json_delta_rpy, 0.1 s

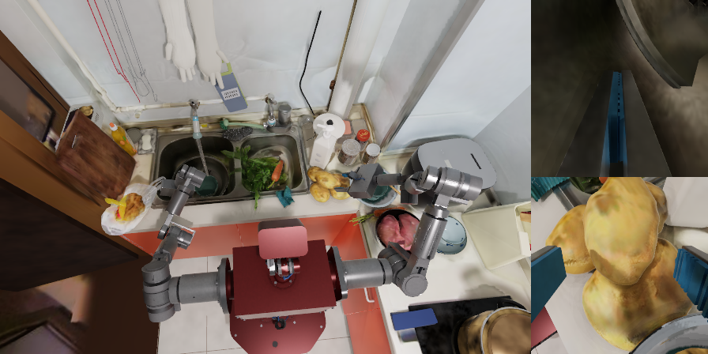R 410 -317 303, 38 55 -74, 82 -57 0, 73. L 476 467 127, 0 41 -91, 0 -91 -41, 0. Camera -123 44 1408, 47 -3 -88, -8 -100 -1

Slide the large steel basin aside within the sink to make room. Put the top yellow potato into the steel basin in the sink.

{"right": {"position": {"x": 2.6, "y": 4.7, "z": -8.1}, "rotation": {"roll": 0.1, "pitch": 0.1, "yaw": -0.3}, "grip": 1.00}, "left": {"position": {"x": 1.2, "y": -0.5, "z": -9.6}, "rotation": {"roll": -0.1, "pitch": 0.0, "yaw": 0.0}}}
